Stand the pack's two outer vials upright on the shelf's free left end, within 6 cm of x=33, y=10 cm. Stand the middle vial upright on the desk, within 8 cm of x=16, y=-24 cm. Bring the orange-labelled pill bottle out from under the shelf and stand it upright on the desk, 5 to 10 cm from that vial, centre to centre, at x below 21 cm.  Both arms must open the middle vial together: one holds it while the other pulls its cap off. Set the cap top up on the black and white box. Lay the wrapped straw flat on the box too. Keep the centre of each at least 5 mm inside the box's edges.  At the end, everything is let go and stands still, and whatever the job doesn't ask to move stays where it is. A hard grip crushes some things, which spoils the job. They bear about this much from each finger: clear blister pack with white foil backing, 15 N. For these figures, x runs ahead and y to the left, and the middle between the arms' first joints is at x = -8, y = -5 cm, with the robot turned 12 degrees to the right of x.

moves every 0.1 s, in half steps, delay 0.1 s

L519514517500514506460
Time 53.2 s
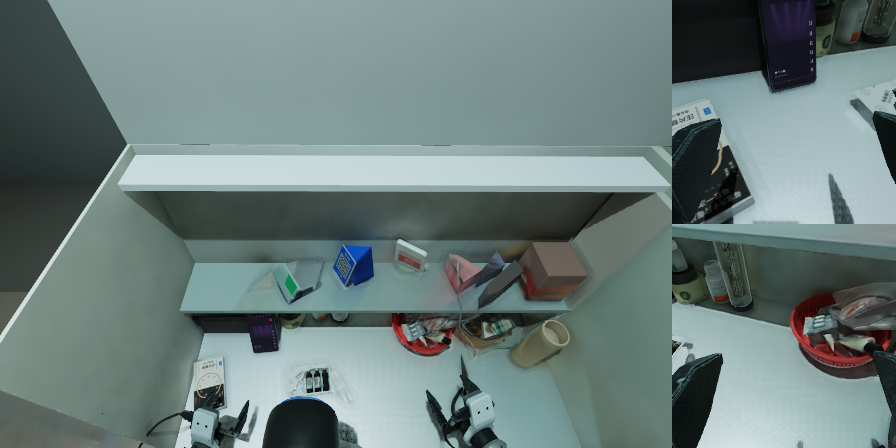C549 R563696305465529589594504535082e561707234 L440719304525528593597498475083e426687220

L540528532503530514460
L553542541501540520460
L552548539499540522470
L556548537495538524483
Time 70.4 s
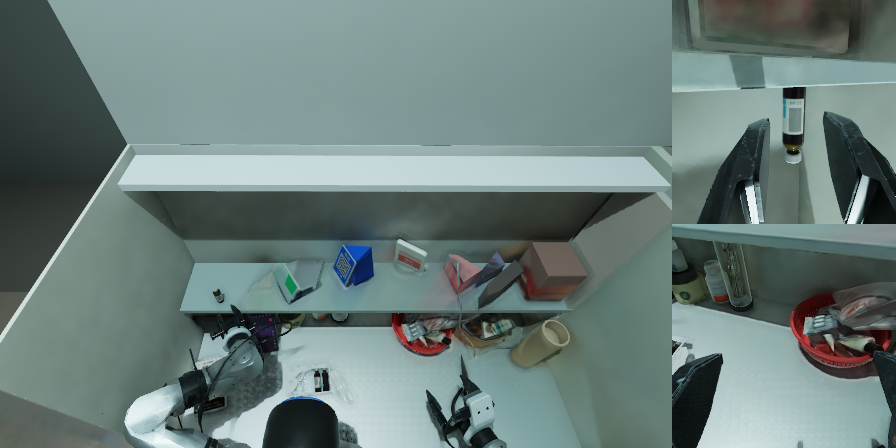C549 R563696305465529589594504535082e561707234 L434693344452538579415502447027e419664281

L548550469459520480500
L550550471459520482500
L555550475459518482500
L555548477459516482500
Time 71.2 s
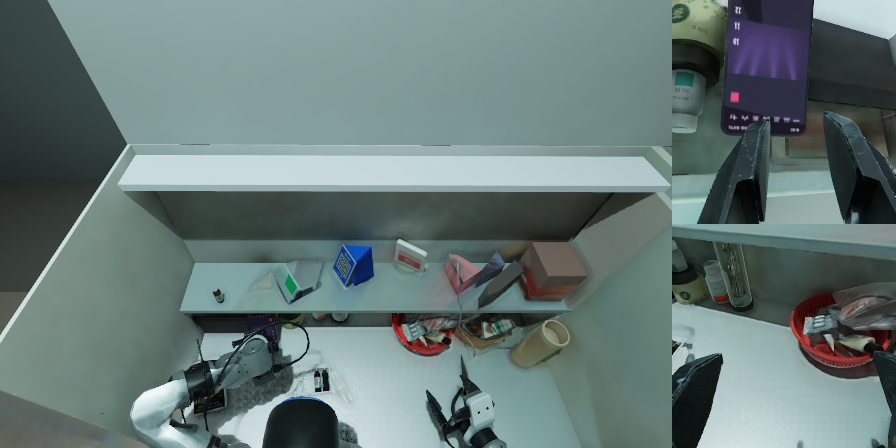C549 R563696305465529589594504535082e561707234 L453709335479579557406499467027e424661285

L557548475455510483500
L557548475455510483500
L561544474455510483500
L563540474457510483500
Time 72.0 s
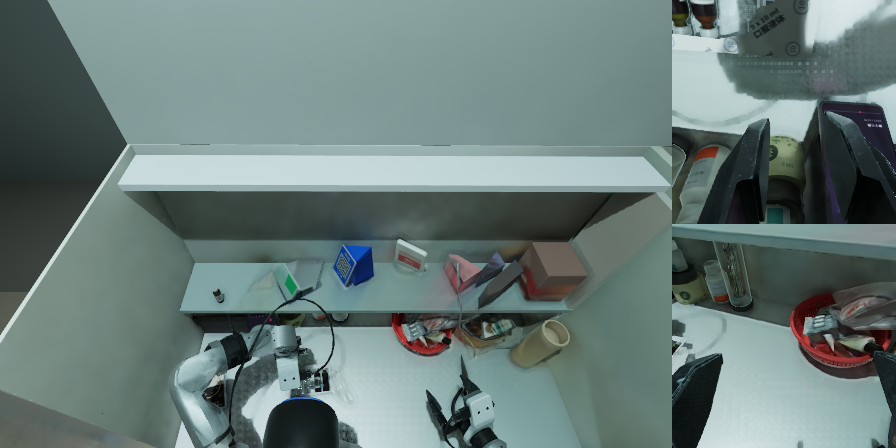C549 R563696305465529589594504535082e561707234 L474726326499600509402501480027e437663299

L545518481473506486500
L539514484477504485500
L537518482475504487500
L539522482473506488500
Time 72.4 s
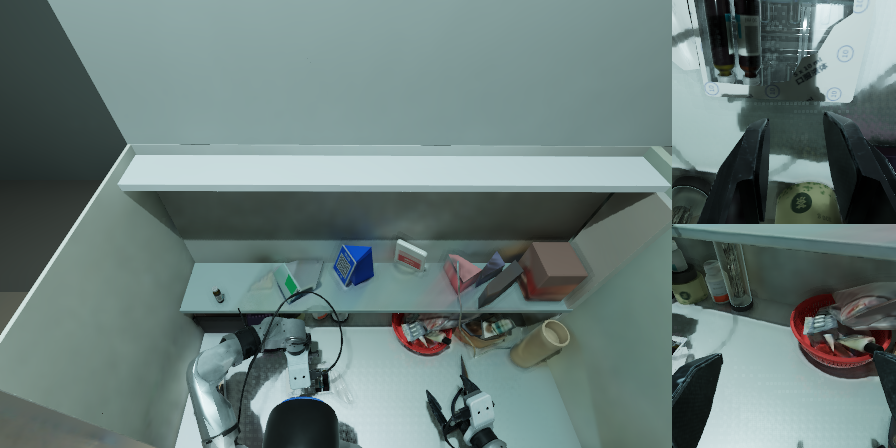C549 R563696305465529589594504535082e561707234 L482731322506600492401505484027e442668304

L529510488483502491500
L521508491490502493500
L515510491492502494500
L513514489490502495500
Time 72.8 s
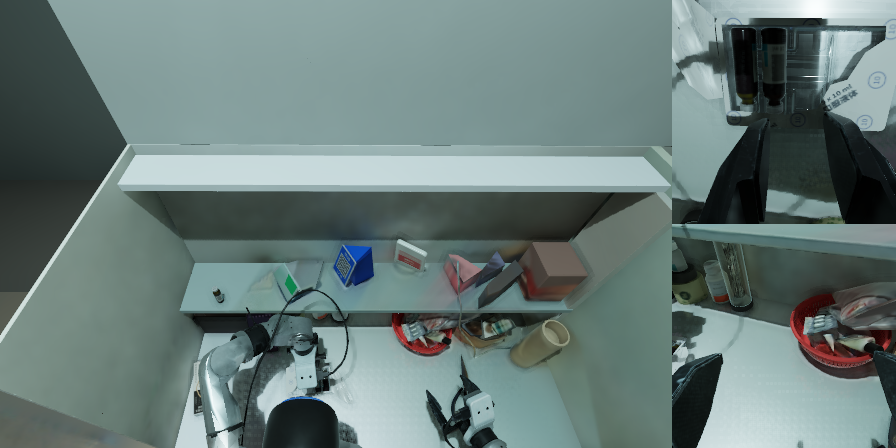C549 R563696305465529589594504535082e561707234 L486734321509598484401506486027e445672307

L513510491492500494500
L515510491494500494500
L515508491494500494500
L514510493494500494500
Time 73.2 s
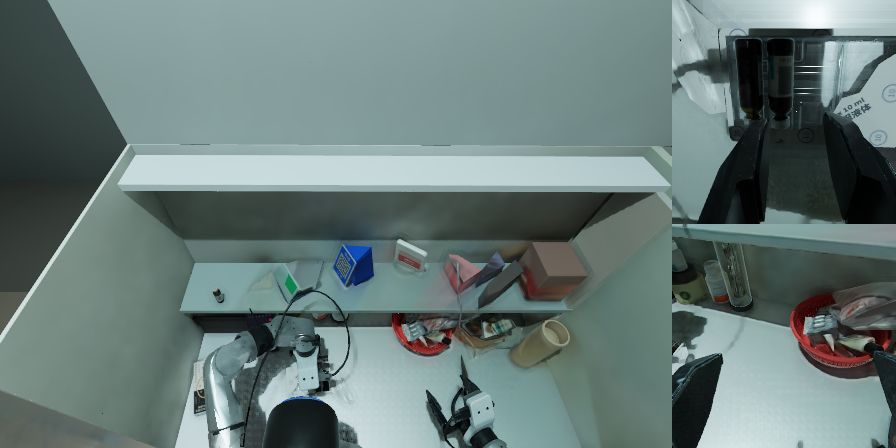C549 R563696305465529589594504535082e561707234 L488736320510598481401507486027e446675308

L510506495494500494500
L508502496496502496500
L506498496
L506496496
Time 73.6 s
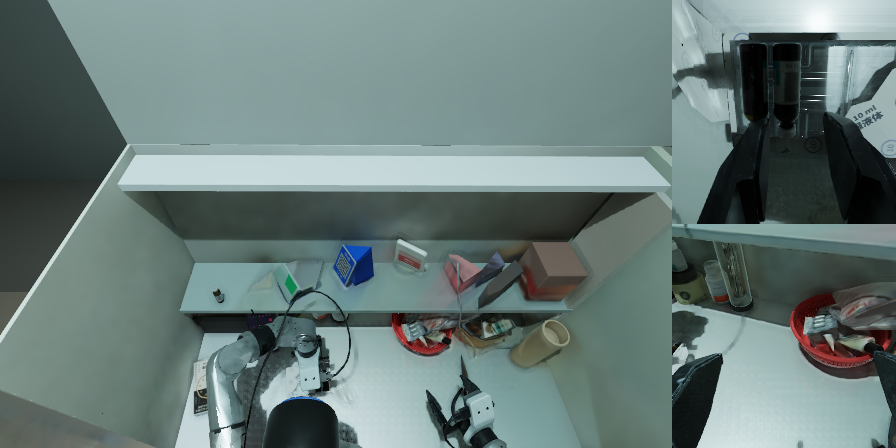C549 R563696305465529589594504535082e561707234 L488738319511597479401508487027e447676308

L504496496
L504496496
L504496496
L502498496
L502498498
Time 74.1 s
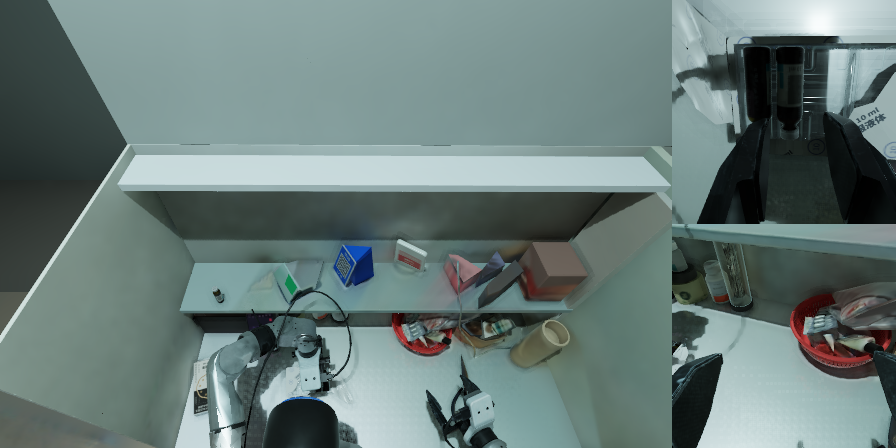C549 R563696305465529589594504535082e561707234 L489737319512597479401509487027e447676308

hold
hold
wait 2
L500506502500498500493
L500512502500498500493
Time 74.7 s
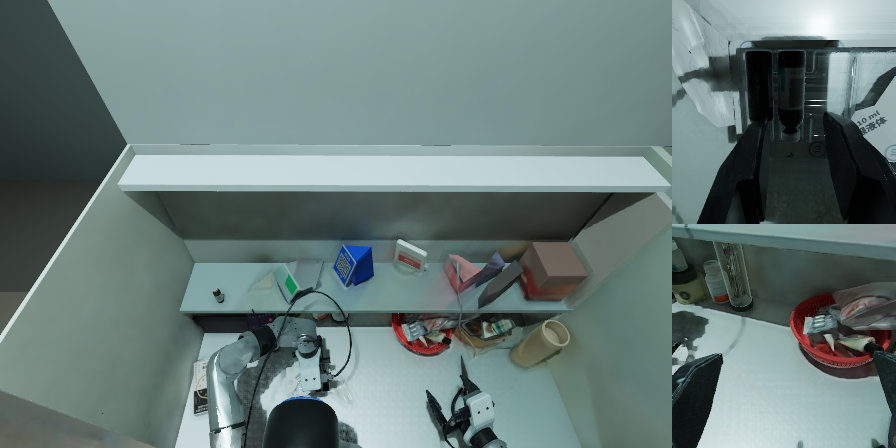C549 R563696305465529589594504535082e561707234 L489737319512597478401509487024e447676308

L500512502500498500495
L498516502
L498520502
L496520500
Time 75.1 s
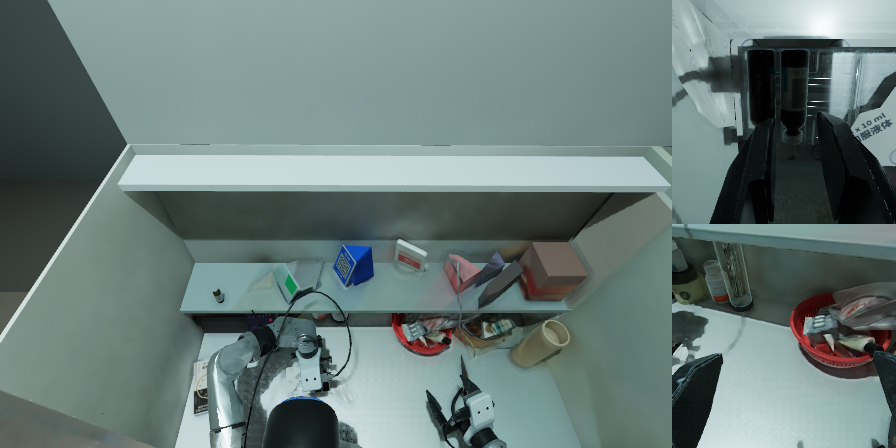C549 R563696305465529589594504535082e561707234 L489739319513597478402510486020e447677309

L496516500
L496516500
L496516500
L494516500
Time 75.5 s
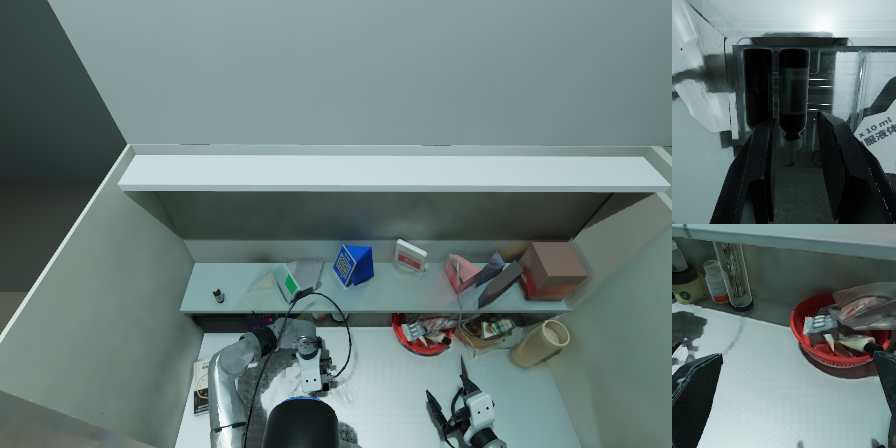C549 R563696305465529589594504535082e561707234 L489741319513597478402510486020e447678309

L494516500
L492516500
L492516500
L492516500
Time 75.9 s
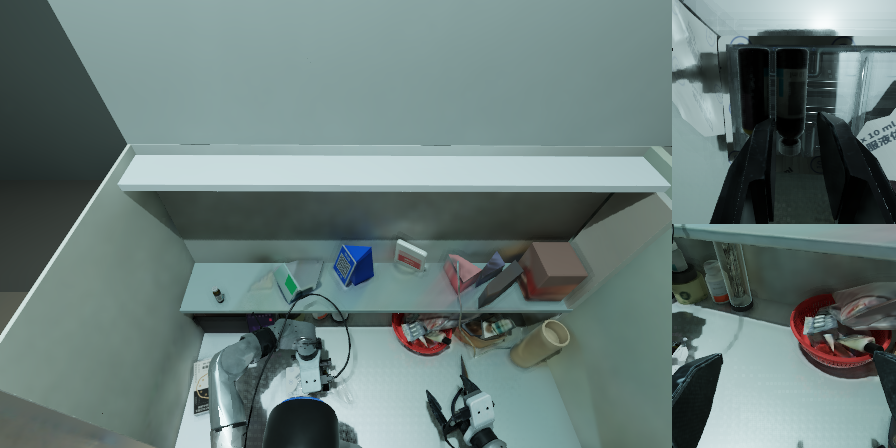C549 R563696305465529589594504535082e561707234 L489742319514597478402511485020e447679309

L492516498
L496514498
L496512498
L496510498
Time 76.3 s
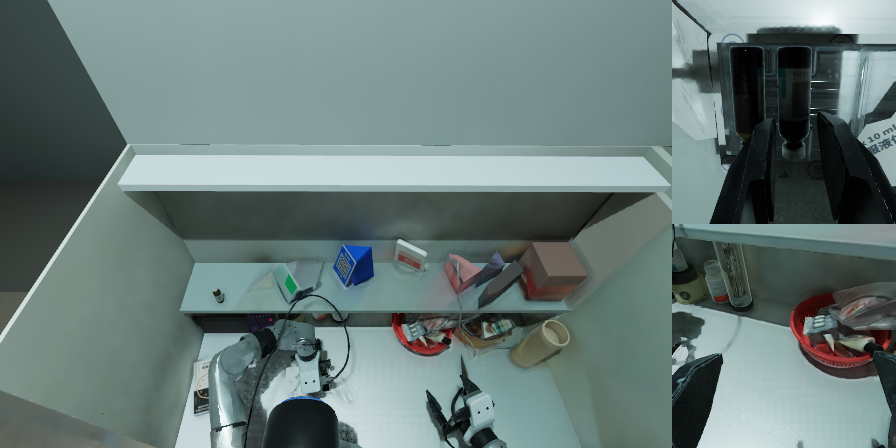C549 R563696305465529589594504535082e561707234 L489744319513597478402510485020e447680309

L496508500
L496508498
L498508498
L498504500
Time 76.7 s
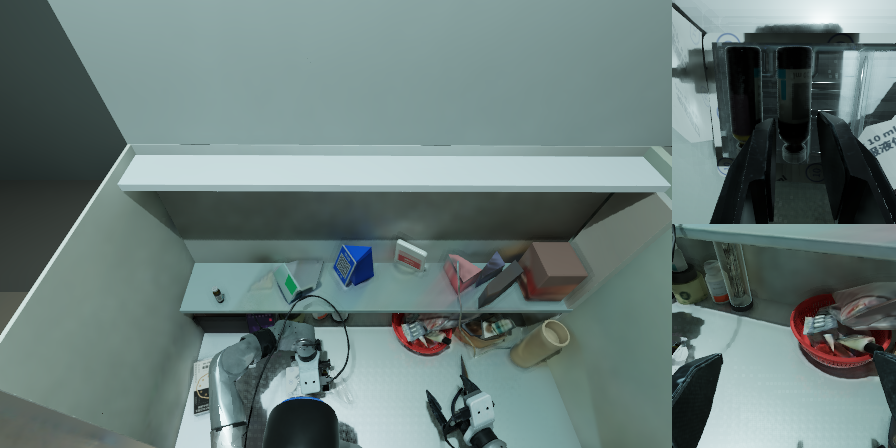C549 R563696305465529589594504535082e561707234 L488744319513597478402510486020e447680309

hold
hold
hold
R500500500500500500460 L500500500500500500489
R500500500500500500460 L500500500500500500489
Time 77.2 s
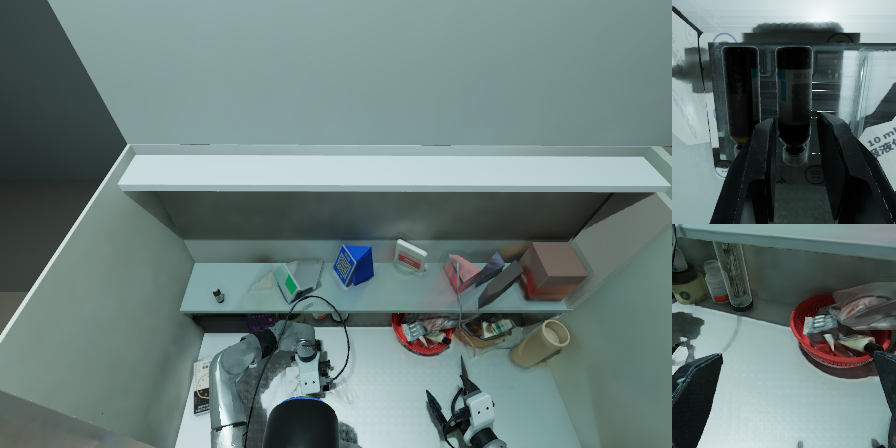C549 R563696305465529589594504535068e561707234 L488745319512597478401509486018e447680309

R500500500500500500470 L500500500500500500492
R500500500500500500488 L500500500500500500493
L500500500500500500493
hold
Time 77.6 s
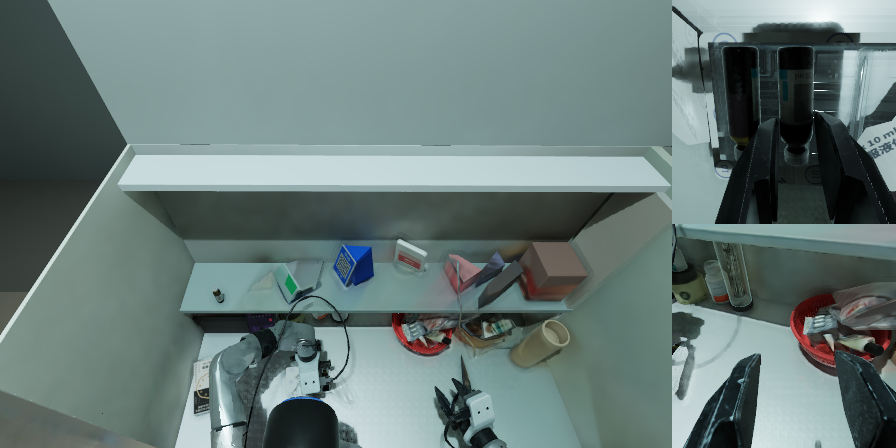C549 R563696305465529589594504535038e561707234 L488745319512597478401509486017e447680309

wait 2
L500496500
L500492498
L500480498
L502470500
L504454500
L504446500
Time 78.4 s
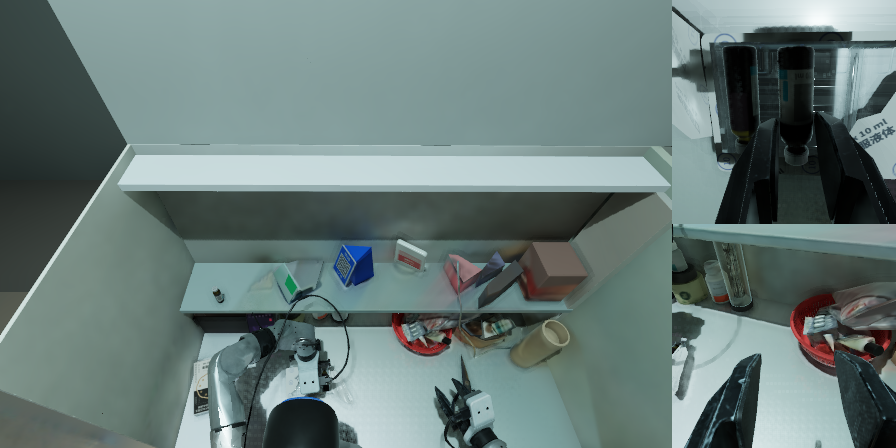C549 R563696305465529589594504535038e561707235 L488741319511597479401508486016e446678308

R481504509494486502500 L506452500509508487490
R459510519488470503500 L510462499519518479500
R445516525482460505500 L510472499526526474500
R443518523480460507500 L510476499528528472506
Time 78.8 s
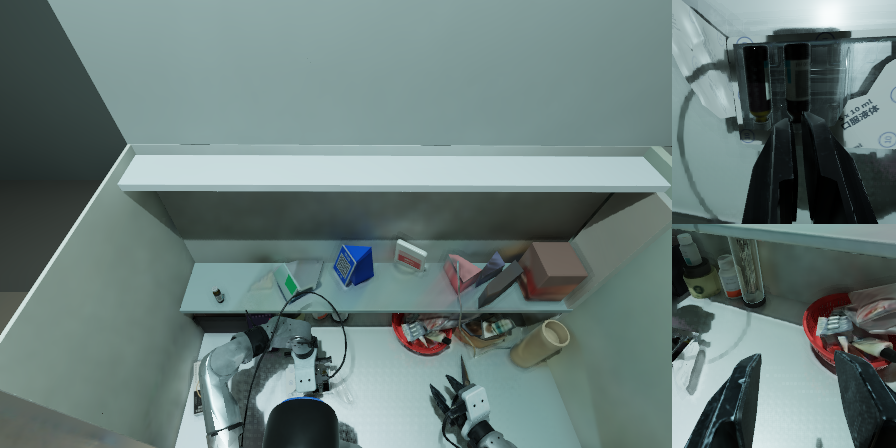C549 R557698308453533582588507547038e563706236 L488734319519597486402518495002e443674307

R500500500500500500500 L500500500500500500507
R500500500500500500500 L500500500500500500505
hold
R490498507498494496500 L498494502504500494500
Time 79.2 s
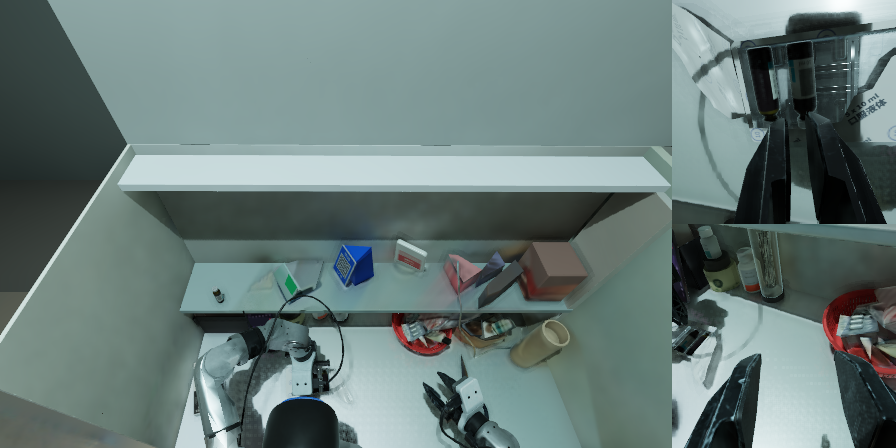C549 R555698309449535578585509552038e565704238 L488734319522597488402522498007e441673306

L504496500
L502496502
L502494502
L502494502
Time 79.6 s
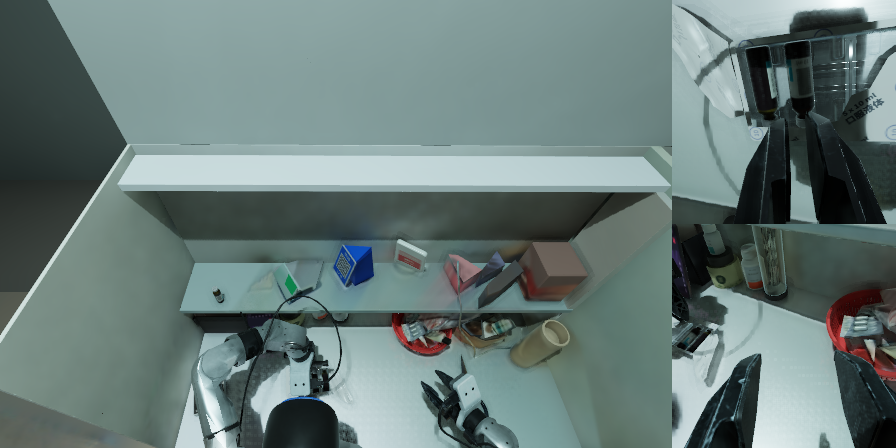C549 R555699309449536578585509552038e566704239 L488734319522597489402522499007e440673306

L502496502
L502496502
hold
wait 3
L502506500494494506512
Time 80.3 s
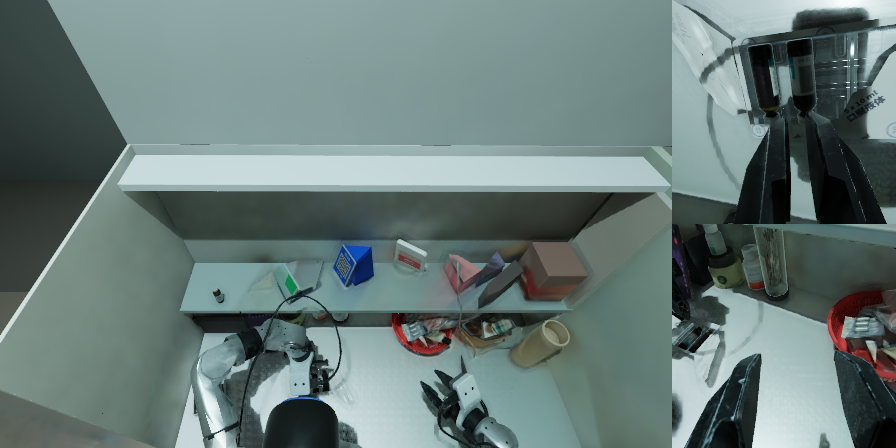C549 R555698309448536578585509552038e566703239 L488734319523597489403523499007e441673306

L502512498489490511512
L500514498487488513507
L498516496485486513500
L498520494483486515500
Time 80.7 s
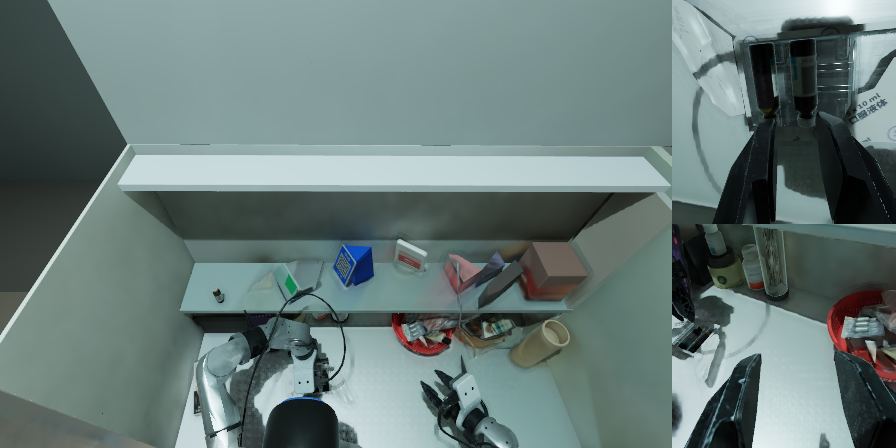C549 R555698309449536578585509552038e566703239 L489735319518597485402517493019e444674307

L498520494485486513500
L498518496491490509500
L496520496494496504500
L498520496
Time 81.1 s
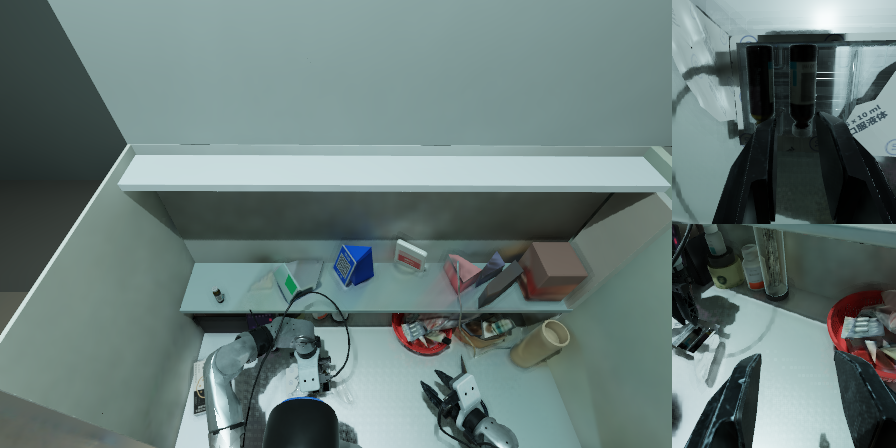C549 R555698309449536578585509552038e566703239 L489738319514597480402511486019e446675308

L498520496
L498522498
L496520498
L496518498
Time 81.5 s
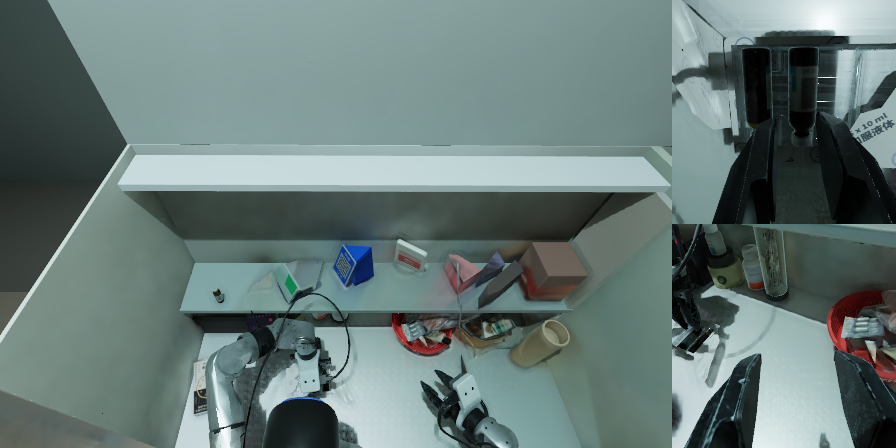C549 R555698309449536578585509552038e566703239 L489740319514597479402511486019e446677308

L496518498
L496520498
L496520498
L498520496
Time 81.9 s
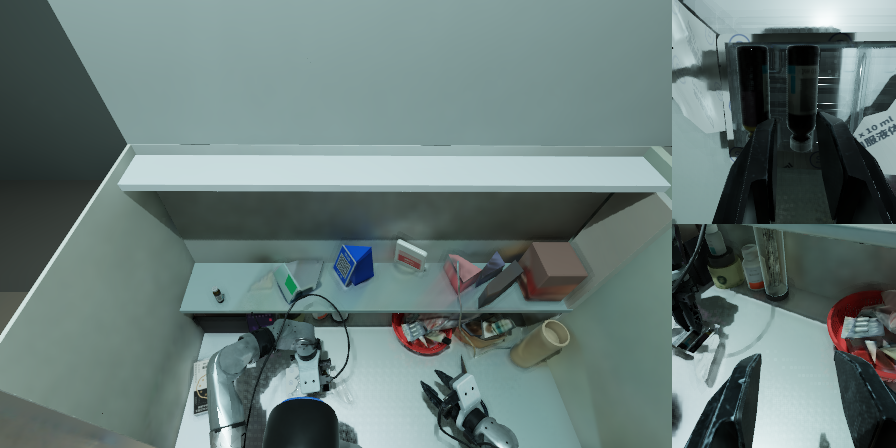C549 R555698309449536578585509552038e566703239 L489742319514597480402512486019e447678309

L496520496
L498514498
L496510498
L498508496
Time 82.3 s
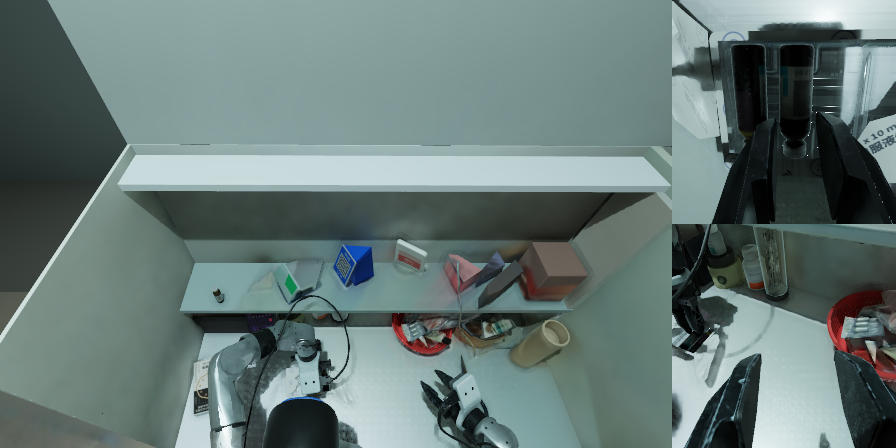C549 R555698309449536578585509552038e566703239 L489744319514597480402511486019e447679309

L496508496
L496506496
L496506496
L498506496
L498504496
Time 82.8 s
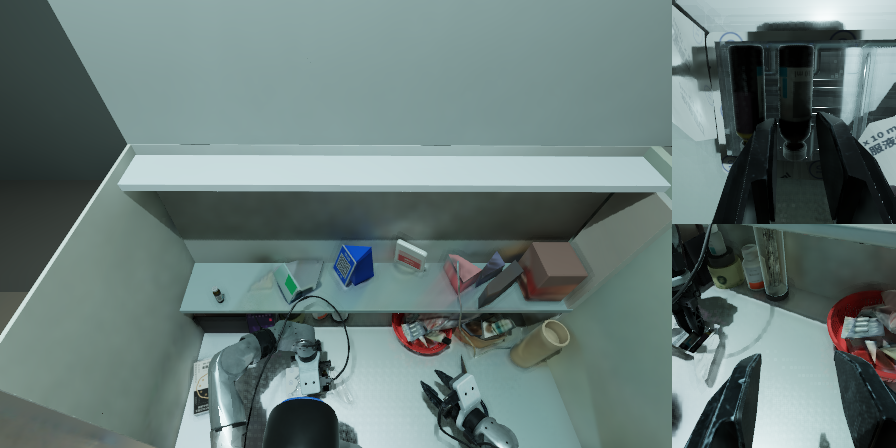C549 R555698309449536578585509552038e566703239 L489744319513597479402511486019e447679309

hold
hold
hold
hold
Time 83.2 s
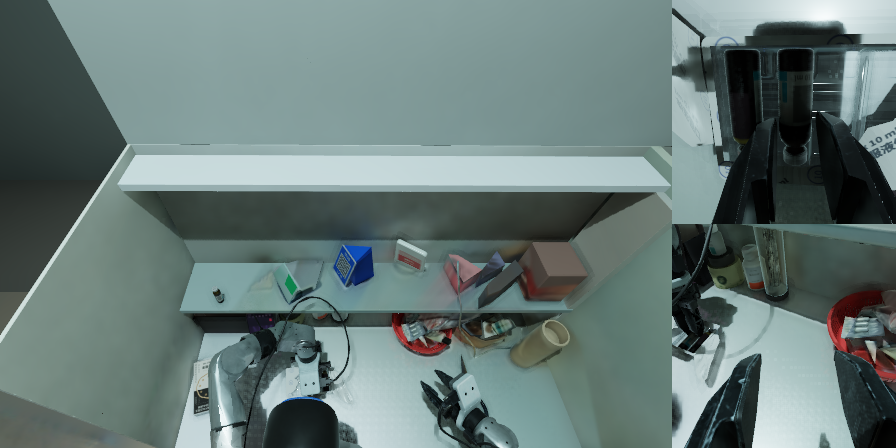C549 R555698309449536578585509552038e566703239 L489744318513597479401510487019e447679309

L500500500500498500490
L500500502500498500490
L500500502500500500492
L500500502500500500493
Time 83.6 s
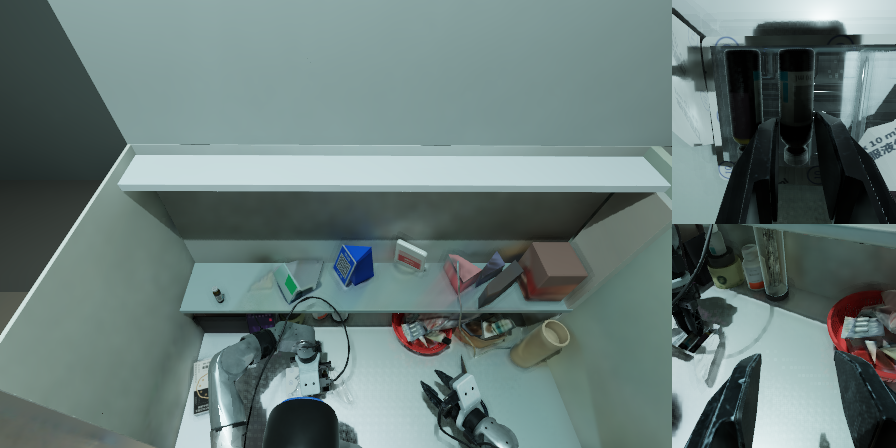C549 R555698309449536578585509552038e566703239 L489744318513597479401510486017e447679309

L500500500500500500493
L500496498
L500492498
L500480498
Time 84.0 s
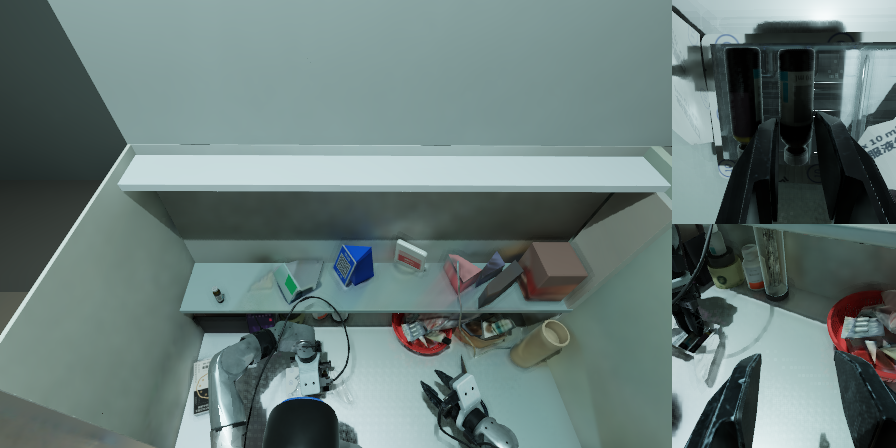C549 R555698309449536578585509552038e566703239 L488744318513597479401510487017e447679309

L502468500
L502456500
L504448500
L506452500509508487490
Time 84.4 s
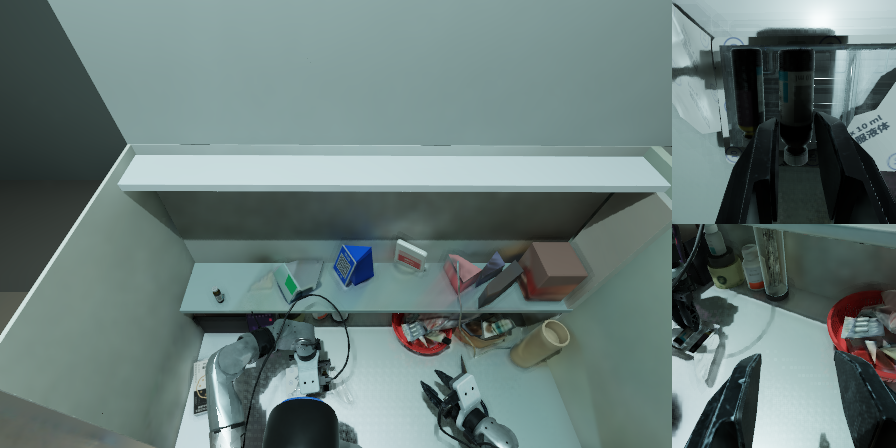C549 R555698309449536578585509552038e566703239 L488738319512597480401509486017e445676308

L510462499519520479490
L510470499526528472490
L510474501530530472490
R477506509494484502500 L510476501530530472490
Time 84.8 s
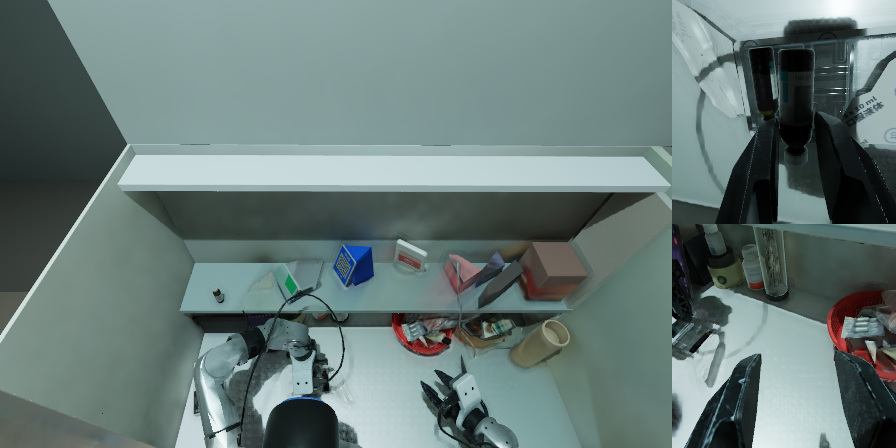C549 R555698309449536578585509552038e567703241 L489733319524597489403524500017e440673305

R453512519486468505500 L510478501530530474490
R437520522481458509500 L510480499530530474490
R437526520479458511500 L510482499530530472490e461516482
R435528518481458513500 L510482497530532472490e461520482
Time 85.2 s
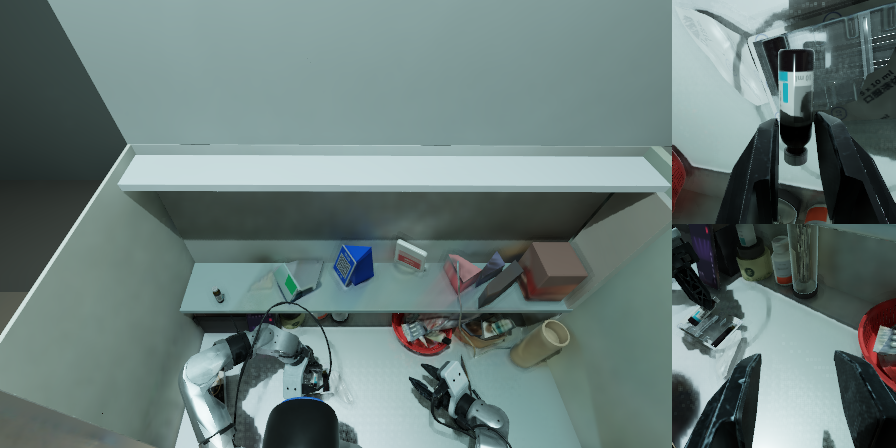C549 R545700313432540562571516568038e570700247 L489730319539592501410538521017e433673302

R433530518481458513500 L512478499530532472490
R429532516481458517500 L510476499532532474490
R427536514481458517500 L508478500530530474490
R425540511481460519500 L508476498531530476490
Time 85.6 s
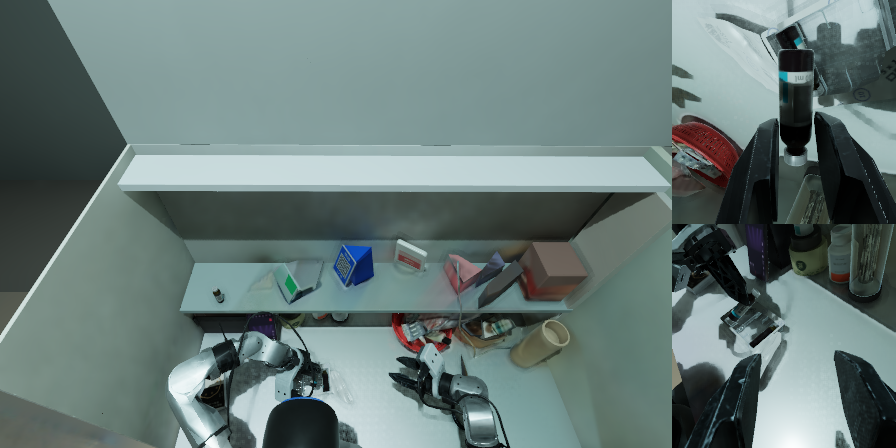C549 R532705317416538538550528582038e572699257 L490727319554584508422546543017e427676298

R424544507481460521500 L508476498531532476490
R448532501487474515500 L506482498521522483490
R450536501487474515500 L504484500521522485490
R442536502489470519500 L506480498523524481490
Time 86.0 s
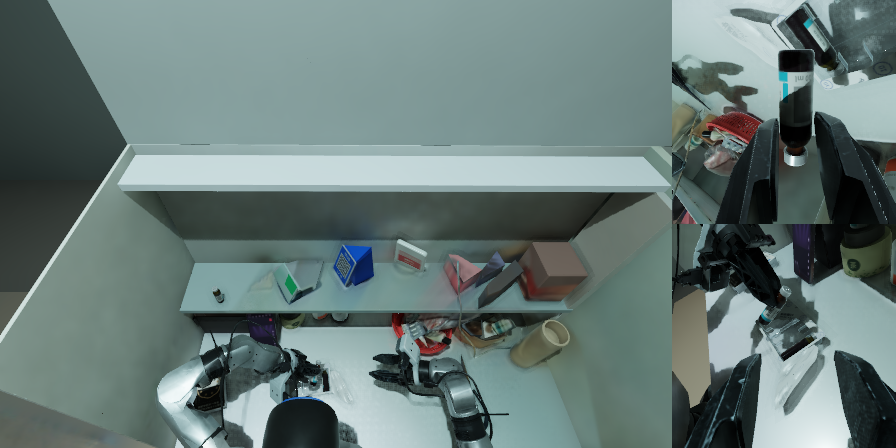C549 R521711318407532518530540587038e571701266 L492724318566575510436548559017e423677295

R452528503493476516500 L502484500519520485490
R452536499491474515500 L502482500521520485490
R444538497493470518500 L504478500523524481490
R452528499495476516500 L502482500519518485490
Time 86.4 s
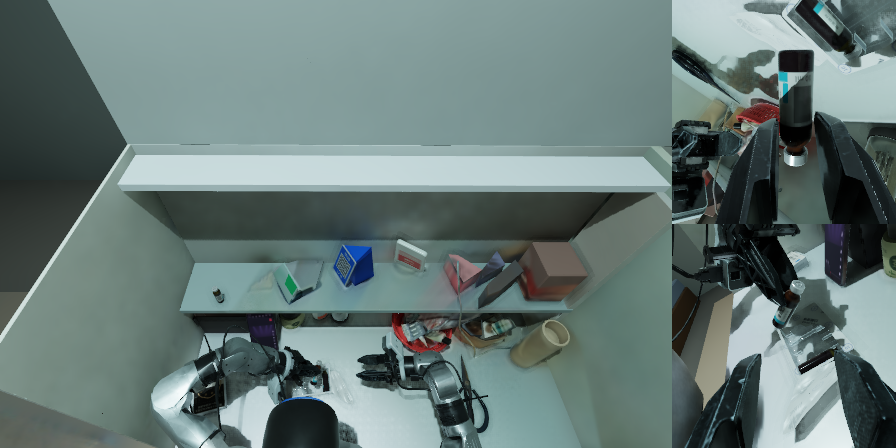C549 R511716318402520500509546588038e567707273 L491722318574566508450547572017e421679292

R458530497495478512500 L502482500521520485490
R458524497497478514500 L502480498519520485490
R454522499497478514500 L500482500519520485490
R472516498498484508500 L502486502513512489490
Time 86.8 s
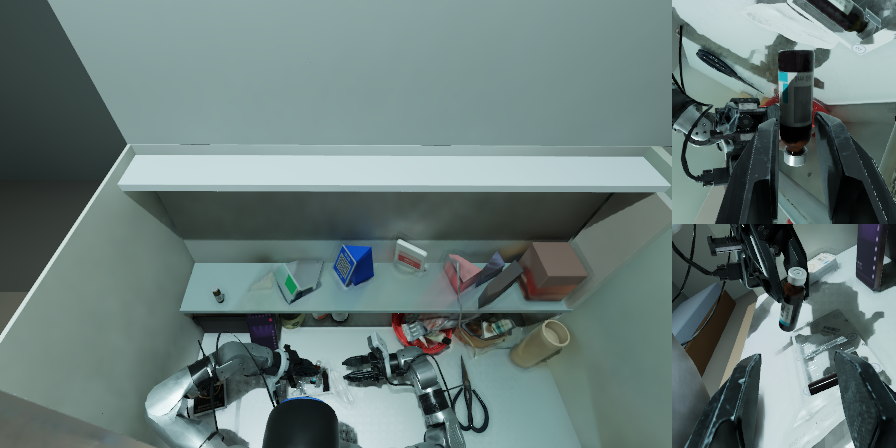C549 R504722318401510488495551586038e562712279 L492719317581559506463543582017e419680290

R474508496500488506500 L502492502508506496490
R474504494502492504500e495498512 L502494500
R470500494504492504500e495496512 L500496500
R474496496502492506500 L502496500
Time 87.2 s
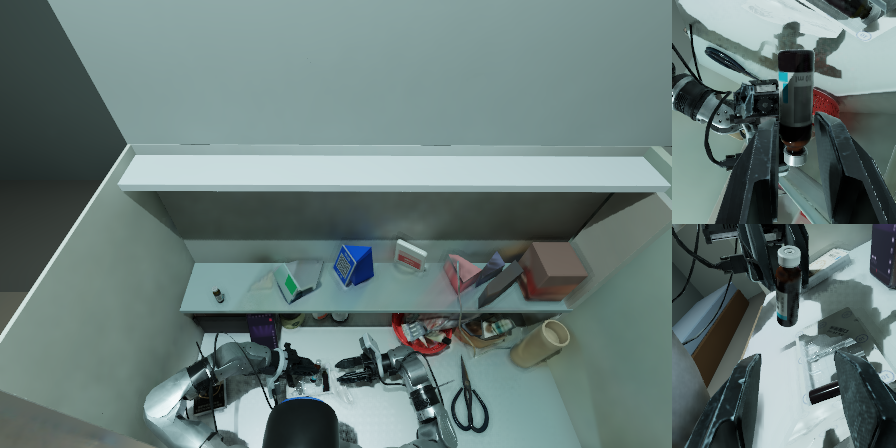C549 R501724317402509484491551585038e559714281 L492719318582557505465542584017e418680290

R476494497502494506500 L500496500
R476494497502494506500
R476492495504494506500
R476492495504494506500
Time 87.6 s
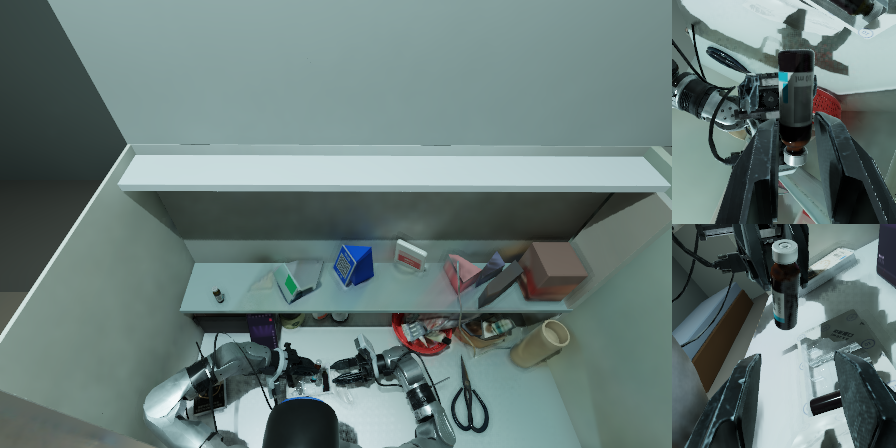C549 R497725317402507482488552585038e558714282 L492719317582557505466541584017e418680290

R484494497504494504500
R488492499504494502500
R492492498504496502500e503492510
R492492498
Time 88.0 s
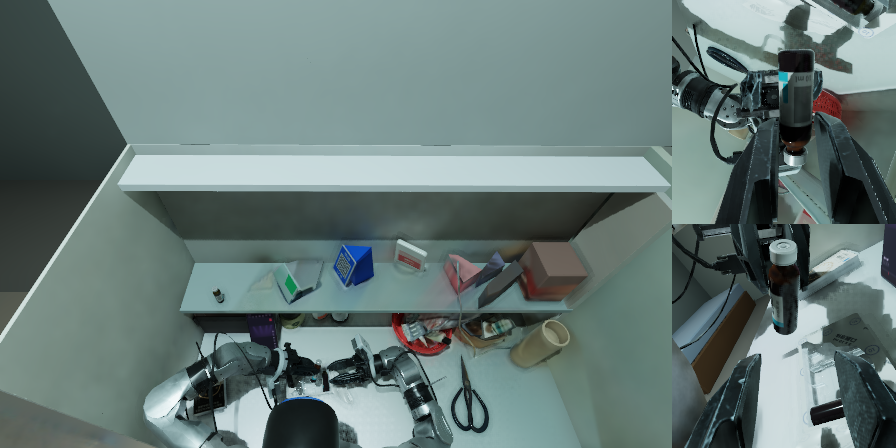C549 R496725317402507481487552585038e557715283 L492718318582557506466541584017e418680290

R492488498502496504500
R490488499504496504500
R494492498
R496494498
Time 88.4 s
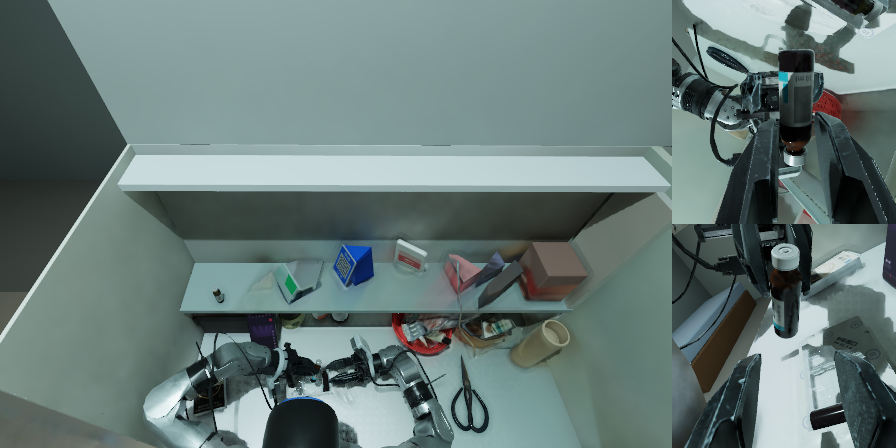C549 R496725317402506480486551585038e558714283 L492718318582557506466541584017e418680290

R498496498
hold
hold
hold
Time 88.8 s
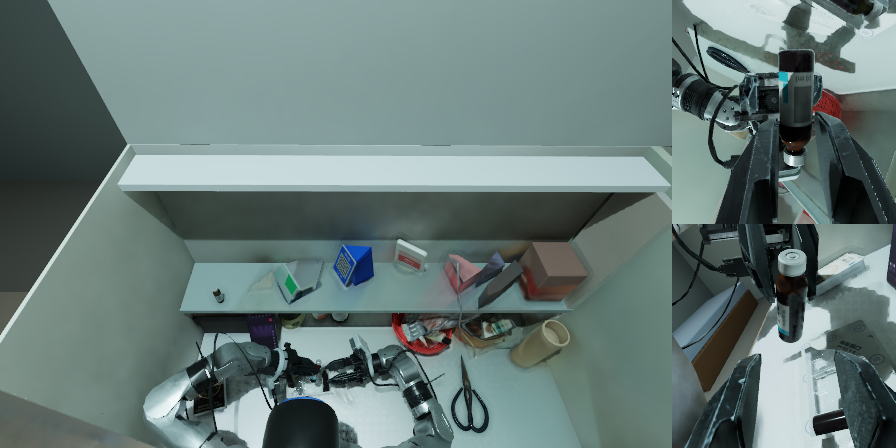C549 R495724316402505480485550585038e558714283 L492718317582557506466541584017e418680290

hold
R488494499
R476486497502502498500
R478488495
R478492493
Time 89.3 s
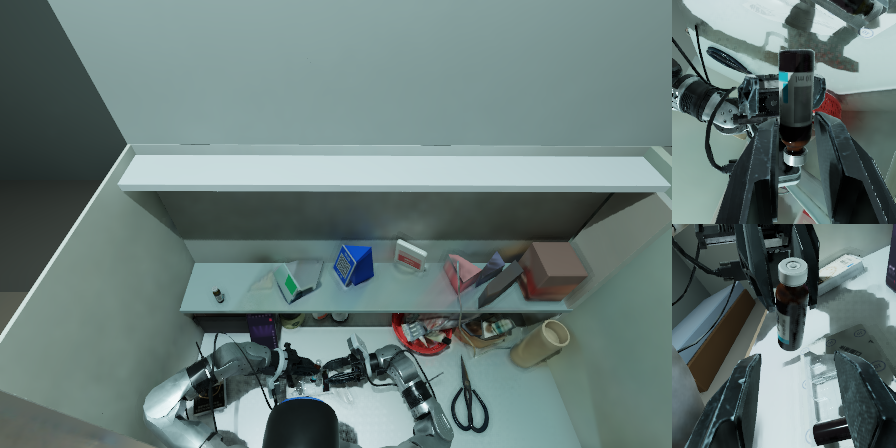C549 R493723316402507480486549586038e557714284 L492718317582557506466541584017e418680290

R478496495
R476498495
R480500497
R484502497
